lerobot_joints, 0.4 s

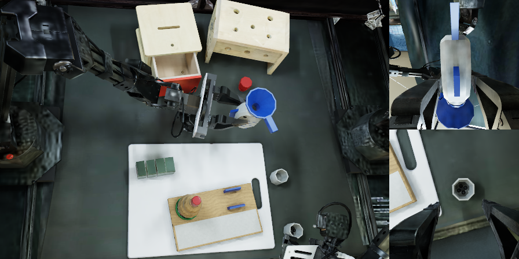R joints 50 29 -3 -14 90 157, -257 -188 66, 48 -11 -87, -23 -97 -1, 56. L joints 14 21 38 30 -63 166, 23 -53 166, -22 -97 0, 97 -22 0, 33. Camera -252 200 863, 32 -18 -93, -6 -98 17
{"right_j1.pos": 49.5, "right_j2.pos": 29.0, "right_j3.pos": -3.3, "right_j4.pos": -13.6, "right_j5.pos": 90.4, "right_j6.pos": 156.6, "right_grip.pos": 91, "left_j1.pos": 14.5, "left_j2.pos": 20.7, "left_j3.pos": 37.5, "left_j4.pos": 30.2, "left_j5.pos": -63.4, "left_j6.pos": 165.7, "left_grip.pos": 53}

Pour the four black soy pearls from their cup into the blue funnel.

{"right_j1.pos": 49.8, "right_j2.pos": 29.0, "right_j3.pos": -3.9, "right_j4.pos": -12.8, "right_j5.pos": 90.8, "right_j6.pos": 157.0, "right_grip.pos": 91, "left_j1.pos": 14.5, "left_j2.pos": 20.7, "left_j3.pos": 37.5, "left_j4.pos": 30.2, "left_j5.pos": -63.4, "left_j6.pos": 165.7, "left_grip.pos": 33}
